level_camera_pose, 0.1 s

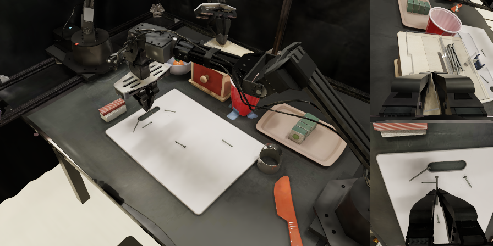R -106 554 611, -3 100 4, 71 0 70, 2. L 118 495 853, 24 58 -78, -79 -35 -50, 0. Camera 619, 0 71 70, 100 0 0
R474639403497600504571500570002 L529624463524558422421465450000

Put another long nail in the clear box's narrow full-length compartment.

R474634405494600506572500569000 L529625463522559422421464450000
